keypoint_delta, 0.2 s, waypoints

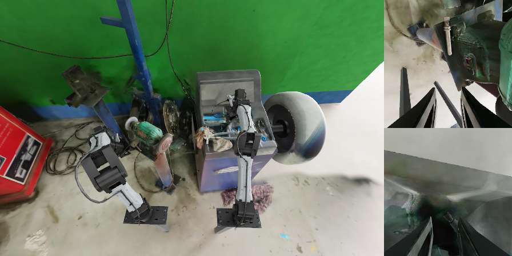R 294 771 748, 9 82 56, 95 -25 21, 32. L -359 786 445, 32 89 33, 69 -45 56, 31. Camera 1676, 0 79 62, 100 0 0

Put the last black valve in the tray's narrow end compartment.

R500500500496501499504499501 L485509530486503505495498505
